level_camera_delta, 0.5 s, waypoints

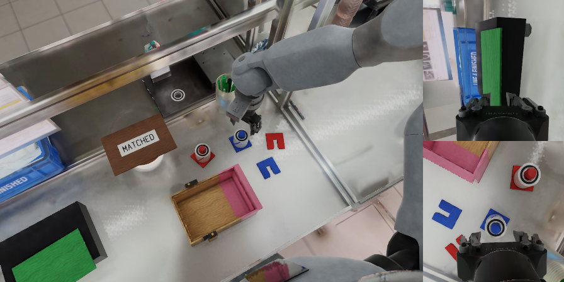R 101 884 431, 0 100 0, -83 0 56, 63. L -408 885 -65, -65 38 66, 21 92 -32, 30. Camera 988, 0 91 40, 100 0 0

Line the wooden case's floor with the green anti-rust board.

R501500500499501501501 L496501506500500500499
